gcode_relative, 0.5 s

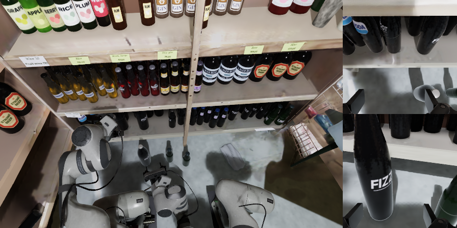R 258 158 5, 86 19 -48, 22 -98 0, 88. L 347 342 333, 46 1 -89, 0 -100 -1, 88. Camera -94 37 1191, 53 -2 -85, -8 -100 -2

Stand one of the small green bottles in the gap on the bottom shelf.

T1 G91 G1 X3.8 Y-92.1 Z3.9 A-1.2 B5.9 C-16.6 S88.2
